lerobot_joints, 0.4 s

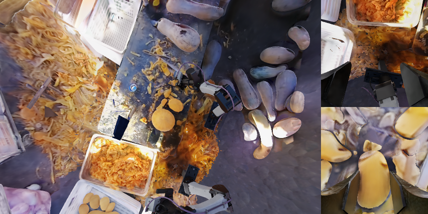R joints -30 96 36 15 -28 -24, 349 -372 14, 78 10 -62, 12 -99 -1, 51. L joints 34 61 83 -80 13 20, 177 340 272, 55 10 -83, 19 -98 1, 87. Camera 328 -4 1307, 5 -12 -99, -92 -39 0
{"right_j1.pos": -29.8, "right_j2.pos": 95.5, "right_j3.pos": 36.2, "right_j4.pos": 14.6, "right_j5.pos": -28.2, "right_j6.pos": -24.3, "right_grip.pos": 58, "left_j1.pos": 34.5, "left_j2.pos": 61.0, "left_j3.pos": 82.8, "left_j4.pos": -80.1, "left_j5.pos": 13.3, "left_j6.pos": 19.8, "left_grip.pos": 100}

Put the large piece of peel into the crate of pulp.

{"right_j1.pos": -29.8, "right_j2.pos": 87.9, "right_j3.pos": 40.8, "right_j4.pos": 1.6, "right_j5.pos": -27.6, "right_j6.pos": -24.2, "right_grip.pos": 11, "left_j1.pos": 34.5, "left_j2.pos": 61.0, "left_j3.pos": 82.8, "left_j4.pos": -80.1, "left_j5.pos": 13.3, "left_j6.pos": 19.8, "left_grip.pos": 100}
